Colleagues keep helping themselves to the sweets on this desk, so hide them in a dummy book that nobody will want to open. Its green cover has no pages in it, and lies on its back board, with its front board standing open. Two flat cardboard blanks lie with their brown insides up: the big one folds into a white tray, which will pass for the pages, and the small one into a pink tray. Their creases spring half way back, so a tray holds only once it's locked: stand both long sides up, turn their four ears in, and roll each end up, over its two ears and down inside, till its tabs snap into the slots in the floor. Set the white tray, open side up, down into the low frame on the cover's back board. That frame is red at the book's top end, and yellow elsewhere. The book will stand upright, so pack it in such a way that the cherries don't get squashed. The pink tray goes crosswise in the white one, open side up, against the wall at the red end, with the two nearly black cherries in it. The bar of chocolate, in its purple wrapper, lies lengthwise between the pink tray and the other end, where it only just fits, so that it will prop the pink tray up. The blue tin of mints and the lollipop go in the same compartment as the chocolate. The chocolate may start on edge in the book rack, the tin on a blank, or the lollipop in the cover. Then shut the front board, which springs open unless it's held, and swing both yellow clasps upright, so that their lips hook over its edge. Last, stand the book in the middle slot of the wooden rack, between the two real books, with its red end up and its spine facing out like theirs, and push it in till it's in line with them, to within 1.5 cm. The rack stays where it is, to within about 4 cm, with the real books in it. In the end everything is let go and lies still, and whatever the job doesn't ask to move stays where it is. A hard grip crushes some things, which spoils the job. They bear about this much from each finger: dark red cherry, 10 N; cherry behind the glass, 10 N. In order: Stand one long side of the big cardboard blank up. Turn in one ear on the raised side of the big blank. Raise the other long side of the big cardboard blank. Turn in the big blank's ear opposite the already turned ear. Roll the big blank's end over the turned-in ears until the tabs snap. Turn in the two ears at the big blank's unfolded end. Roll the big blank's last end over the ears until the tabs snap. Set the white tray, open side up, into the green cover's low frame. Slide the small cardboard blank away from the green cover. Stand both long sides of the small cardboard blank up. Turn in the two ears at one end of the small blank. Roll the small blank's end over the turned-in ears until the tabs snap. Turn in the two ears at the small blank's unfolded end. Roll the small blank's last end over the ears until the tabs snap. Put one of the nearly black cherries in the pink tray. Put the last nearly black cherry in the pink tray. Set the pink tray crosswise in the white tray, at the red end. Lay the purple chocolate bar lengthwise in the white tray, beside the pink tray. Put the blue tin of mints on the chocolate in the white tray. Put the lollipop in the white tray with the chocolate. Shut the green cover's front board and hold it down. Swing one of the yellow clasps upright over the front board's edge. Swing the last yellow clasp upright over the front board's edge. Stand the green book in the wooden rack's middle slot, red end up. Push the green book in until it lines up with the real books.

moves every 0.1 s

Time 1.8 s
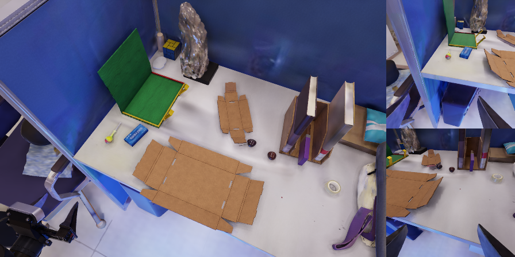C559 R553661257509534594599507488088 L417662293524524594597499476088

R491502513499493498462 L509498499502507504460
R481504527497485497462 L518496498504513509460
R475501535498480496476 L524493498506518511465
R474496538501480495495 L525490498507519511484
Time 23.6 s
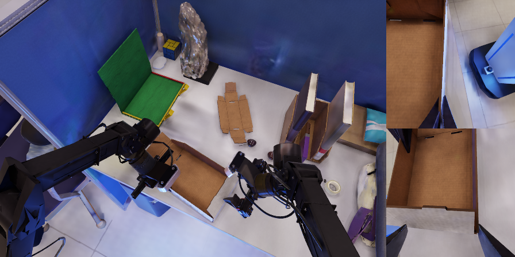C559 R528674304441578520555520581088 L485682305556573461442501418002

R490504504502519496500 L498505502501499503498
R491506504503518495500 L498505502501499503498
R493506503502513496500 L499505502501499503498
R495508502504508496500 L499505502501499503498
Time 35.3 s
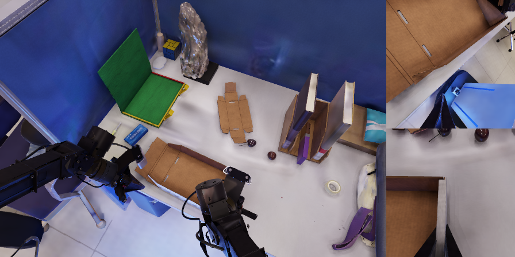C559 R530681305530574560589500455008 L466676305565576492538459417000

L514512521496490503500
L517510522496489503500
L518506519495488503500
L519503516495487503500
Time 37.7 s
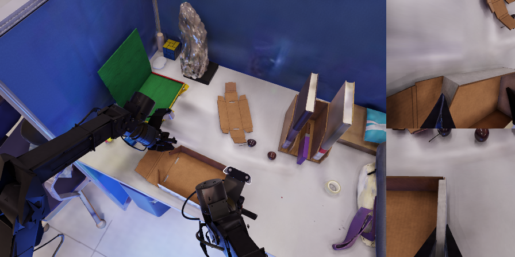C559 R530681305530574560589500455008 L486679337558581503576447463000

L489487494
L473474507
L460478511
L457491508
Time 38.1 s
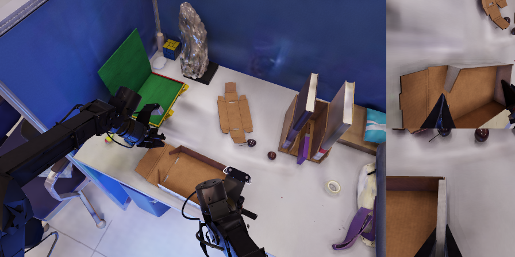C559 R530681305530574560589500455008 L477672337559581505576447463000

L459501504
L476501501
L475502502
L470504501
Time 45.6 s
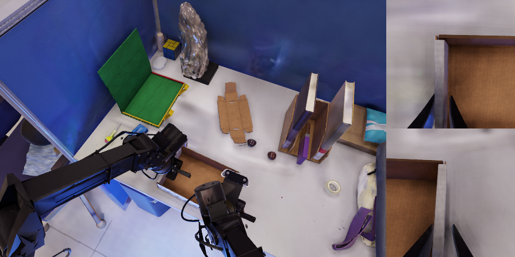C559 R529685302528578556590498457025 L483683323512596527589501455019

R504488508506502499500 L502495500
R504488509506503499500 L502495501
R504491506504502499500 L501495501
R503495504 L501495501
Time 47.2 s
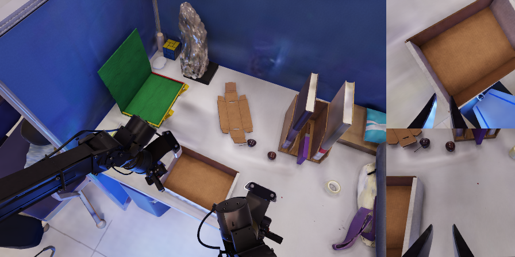C559 R539666290531574560589501454026 L481668316543589517550492414019

R499503498 L502498491502524492500
R498503498 L502499490502524492500
R498503498 L502500489502524492500
R499504498 L502501489502524492500
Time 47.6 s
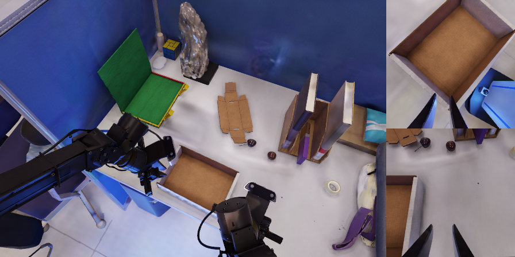C559 R539666289530574560589501454026 L482667313555584505521492402019

R499503498 L501503489502524492500
R499502499 L500506488501524492500
L500508488500524493500
L500507487500524492500
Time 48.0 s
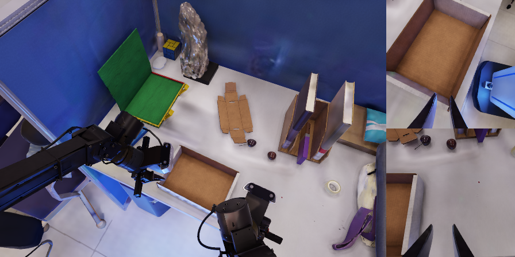C559 R538667289530574560589501455026 L481668311561579491492495400019

L500506487500524492500
L500506487500524492500
L500506488500522492500
L500505488500520493500
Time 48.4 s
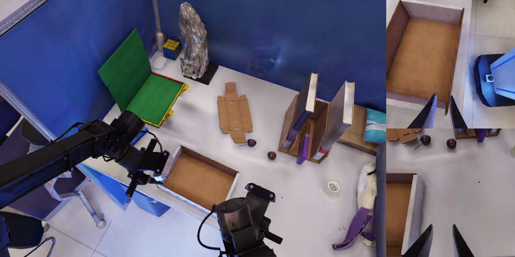C559 R538667289530575560589501455026 L481671308562575477466499406019

L500503490499514494500
L501502492498510495500
L501501494497506497500
L501500495497503498500
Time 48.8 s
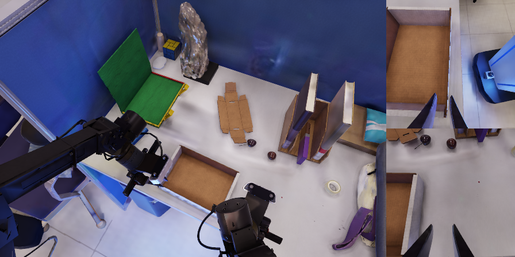C559 R538667289530575560589501455026 L481671307561573471456501410019

L501500495497501498500
L501500496497501498500
L501500496497501498500
L500501497
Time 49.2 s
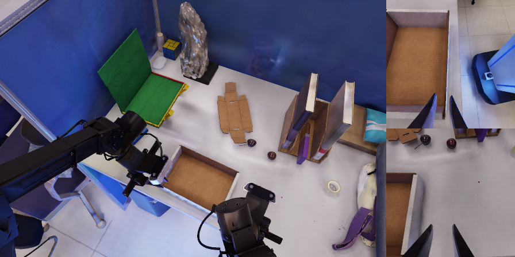C559 R538667289530575560589501455026 L481671306562572469455500411019

hold
hold
hold
hold
L506507496
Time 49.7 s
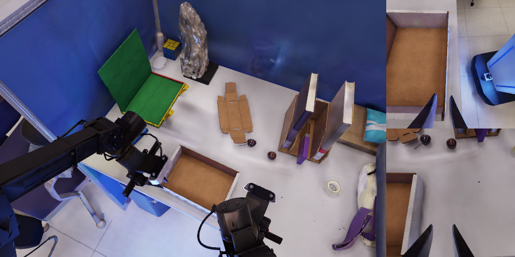C559 R538667289530575560589501455026 L482672306562571468455500411019

L511513494
L512512495
L510510497
L509509499
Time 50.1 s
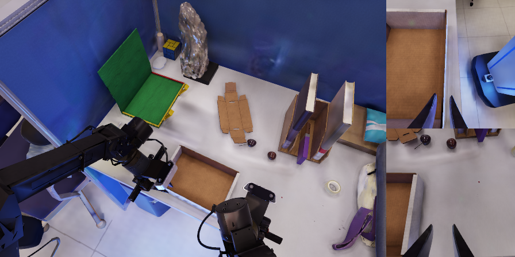C559 R538667289530575560589501455026 L485676304562571468454500411019

L509509498
L507508498
L505505500
L504505500
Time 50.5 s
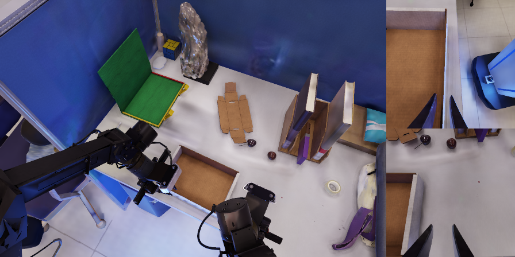C559 R538667289530575560589501455026 L488678303563571468454500411019

L505506499
L506507499
L505506499
L502504501
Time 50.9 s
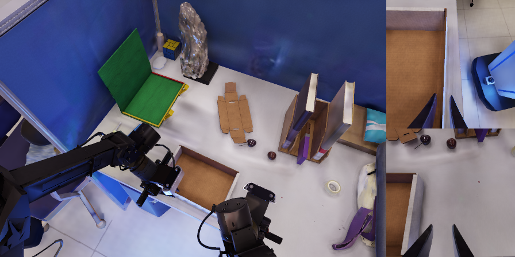C559 R538667289530575560589501455026 L489680302563571467454500411019

L501502502
L500502502
L500502502
L500502502
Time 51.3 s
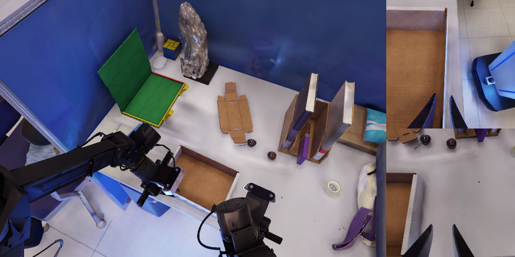C559 R538667289530575560589501455026 L489680302563571468454500411019

hold
hold
hold
hold
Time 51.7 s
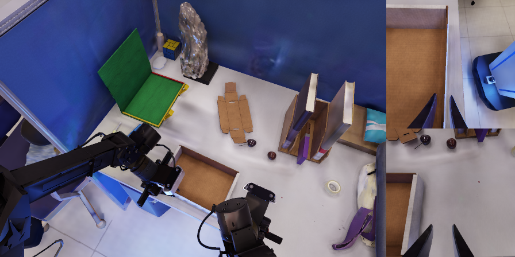C559 R538667289530575560589501455026 L489680302562572468455500411019

hold
R500500500500500500540 L500500500500499500480
R500500500500500500540 L500500500500499500480
R500500500500500500530 L500499500500500500492
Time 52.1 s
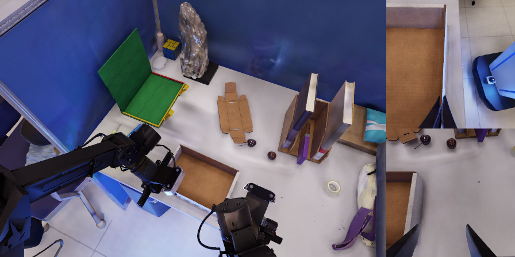C559 R538667289530575560589501455063 L489681302563571469455500411002

R500500500500500499511
hold
hold
hold
hold
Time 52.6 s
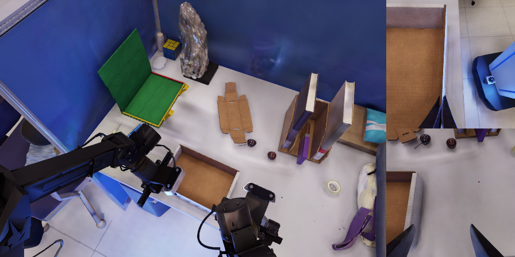C559 R538667289530575559589500455069 L489681302562572468455500411002

hold
hold
L500488500
L500476500
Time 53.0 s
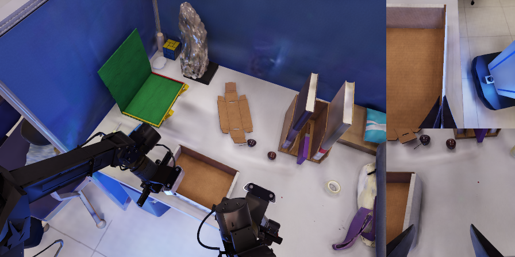C559 R539667289530574559589500455069 L489679302562572468455499411002

L500466507500496499498
L500462513500492498498
L498471524500485499498
L497479532500481499498
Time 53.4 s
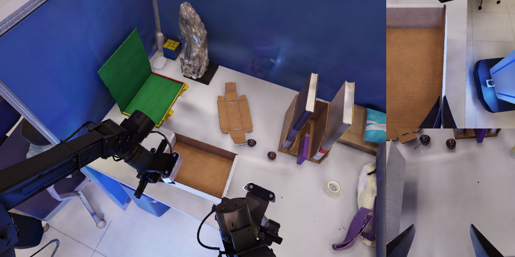C559 R539667289530574559589500455069 L488667308565572476466499406002

L498484538500478499498
L499483540501478499498
L499481539502478498498
L499480539501478498498
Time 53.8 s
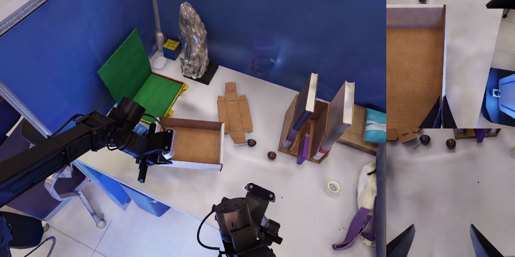C559 R539667289530574559589500455069 L486662321569572495494499400002

L499481540501477498498
L499482541502477498498
R504501522499495500500 L498486540501477498498
R507503543499490500500 L498487541502478498498
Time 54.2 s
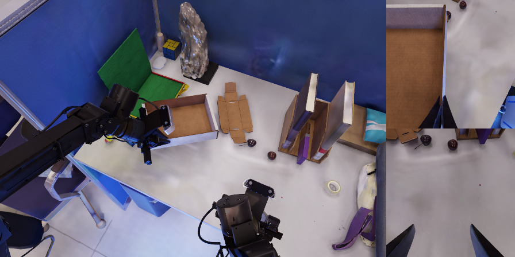C559 R540668293529575559590498457069 L485657334568572515522499402002

R507503557500486502500 L497492541501478499498
R505502559501484502500 L497496542501477499498
R504502558501484501500 L497500542501477499498
R504501558501484501500 L497502542502477498498
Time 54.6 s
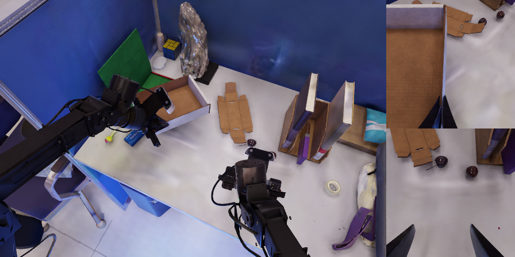C559 R543670315519576562596499473069 L483657348560573532548499412002

R504501557500484501500 L496504542502477498498
R505501557500484501500 L496504543502477498498
R505503554499484501500 L496504543502477499498
R505504553499484501500 L496504542502477499498
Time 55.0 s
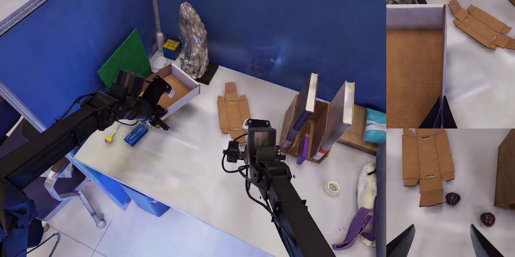C559 R545672338507576564599499490069 L481660362549573548570500429002

R503504547499485501500 L495505541502477499498
R503503542499487501500 L495506539502477499498
R501502528499490501500 L495506535502479499498
R499501517499493501500 L495505532502481499498
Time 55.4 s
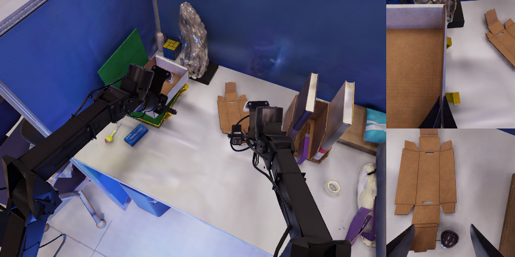C559 R548673352500577564600499502069 L479662373536572559585501447002

R497499507499496502500 L496502523501486499498
R497497503500497502500 L497501515501490499498
R497497501 L498500509501494500498
R497497501 L500498506502497500498
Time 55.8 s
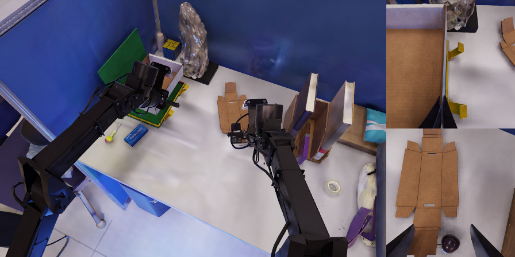C559 R547674353498577563600499505069 L478664379529573562591500458002

R498497501 L500498504
R498497501 L501497504
R498498501 L501497504
L501497504
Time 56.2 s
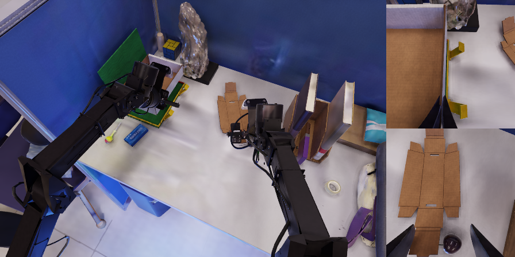C559 R546673354496577563600500506069 L478664379528573562591500459002

L501497504
L501498503
L500499502
hold
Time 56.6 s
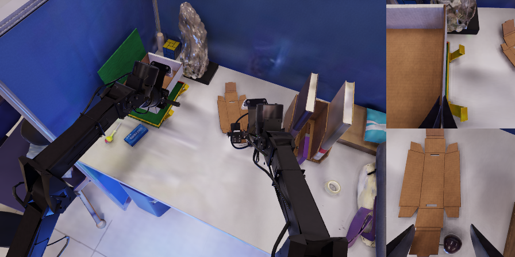C559 R546673354496577563600500506069 L478663380528572564591500459002

hold
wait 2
L499509499502501498498
L499519498503502495498
L499519499504503494498
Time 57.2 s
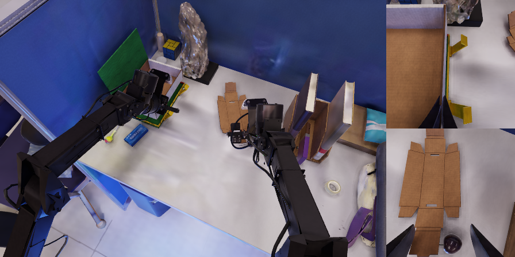C559 R546673354496577563600500506069 L477671379529571564591499459002

L501510503505502493498
L502506504504501495498
L502507502503501496498
L501507501501501497498
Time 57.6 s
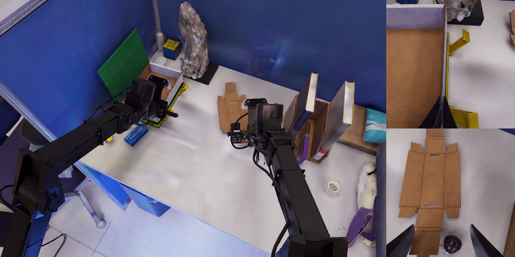C559 R546673354496577563600500506069 L477676379533567566591496458002

L500507500
L498504499
L496506496
L493503494
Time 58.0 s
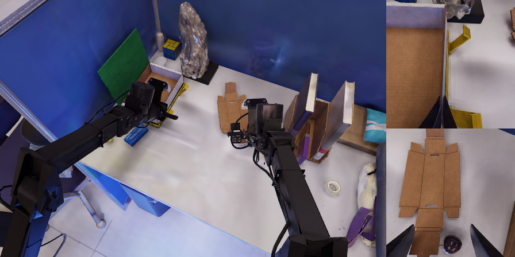C559 R546673354496577564600500506069 L477678379534566567590496457002

L492500493
L494501493
L495503496498500501498
L496506496497500504498
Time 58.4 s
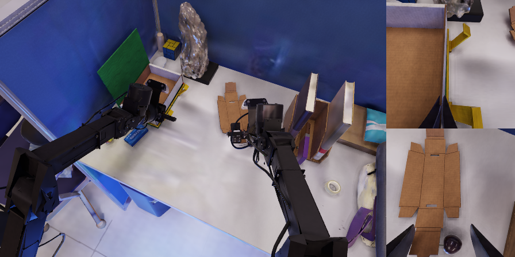C559 R546673354496577564600500506069 L476678378535566567590496457002

L497509497496500506498
L498511499496500506498
L498511499497500505498
L498507498498500503498
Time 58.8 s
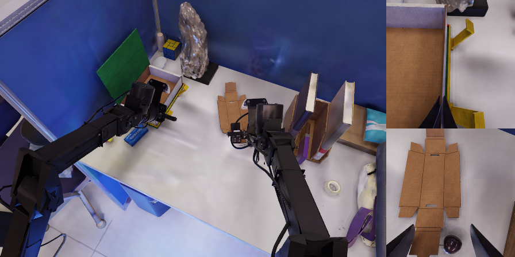C559 R546673354496577564600500506069 L476679378532569565590499457002

L498506497
L498506497
L498506497
L498506498
L498506498
L498506498
L498505498
L498505498
L498505498
L498505498
L498504498
L498504498
L498504498
L498504498
R501508508 L499504498499500501514
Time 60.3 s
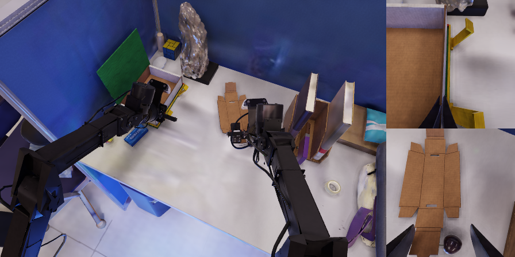C559 R546673354496577564600500506069 L476680378531570565590500457003

R501517516 L499503498499500501512
R501526517 L500500500500500500508
R501528516
R500520513 L498487495
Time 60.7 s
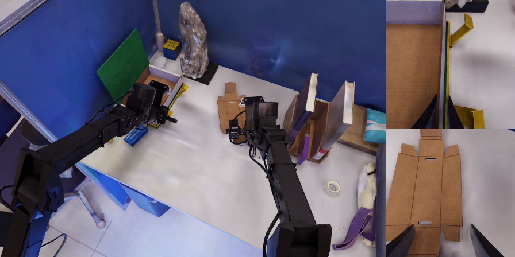C559 R547681362496576565600500506069 L476680377530570564590500457013

R500516509 L495474491
R495510503 L495463485500502499500
R490507499 L499451485504505497500
R487504498 L506457482507512495500
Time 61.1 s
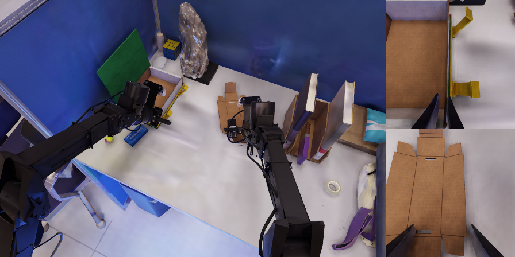C559 R545683364495576564600500507069 L471674370530574560589501455013

R485503498 L512469477507518495500
R487503498 L515479476508522495500
R488504498 L516479477509523494500
R494492493 L516477479510523493500
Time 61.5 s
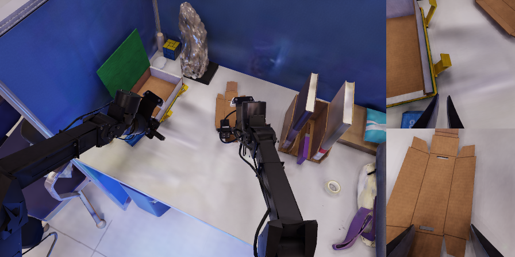C559 R540683363495577564600500507069 L473674358545573551575500434013

R499482488499502500500 L516476479509523493500
R498476479502505500500 L516477478509523493500
R494477473505507500500 L516478476509523493500
R488485469507508500500 L516479476509523494500
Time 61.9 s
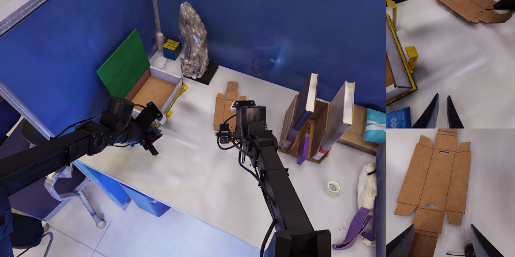C559 R539677355498576564600500503069 L476674349558571541558499419013

R484489468508509500500 L515479476509523494500
R486491471508509500500 L515481475509523493500
R489491475508509500500 L514482473508523493500
R494493483506507500500 L514482473508523494500
